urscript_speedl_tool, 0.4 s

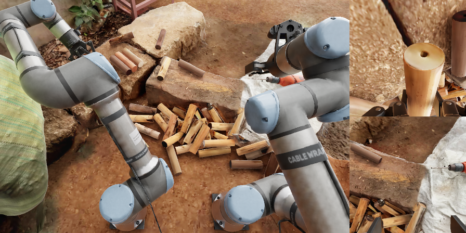R 295 524 472, 1 87 50, 100 -1 -1, 88. L -392 739 721, 54 78 -31, 80 -35 49, 35. Camera 964, 0 86 50, 100 0 0

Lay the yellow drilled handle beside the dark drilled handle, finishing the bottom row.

speedl(in_tool([0.000, 0.000, 0.000, 0.00, 0.00, 0.00]), a=5) # right
rq_move(0) # right
speedl(in_tool([0.008, 0.031, 0.038, -0.19, 0.04, -0.07]), a=5) # left
rq_move(255) # left
